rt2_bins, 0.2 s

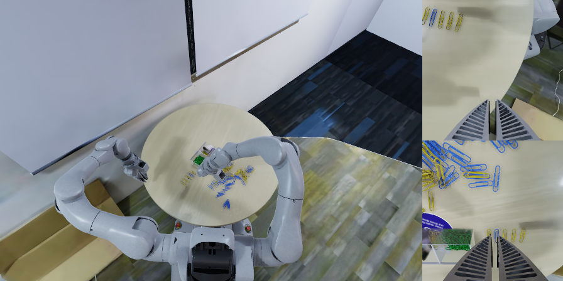R 467 90 83, 22 35 -91, -84 54 0, 9. L 419 396 75, -5 -17 -98, -94 34 -1, 9. Camera -142 0 1317, 56 2 -83, 4 -100 0

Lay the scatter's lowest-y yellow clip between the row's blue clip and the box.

0 128 128 128 128 128 128 233 128 128 128 128 128 128 233
